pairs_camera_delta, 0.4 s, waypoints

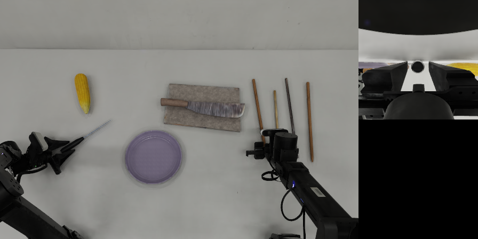R 310 93 940, 1 -22 98, -100 2 1, 34. L -400 101 946, 69 -28 66, -63 -69 37, 38. Camera 892, -1 -46 -89

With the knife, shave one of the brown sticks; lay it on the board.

R: position x=+1 y=+3 z=-3 rotation rx=-1.7 ry=+0.2 rz=+0.0 grip=-4 | L: position x=-1 y=+0 z=-4 rotation rx=-0.9 ry=-0.8 rz=+0.9 grip=-5
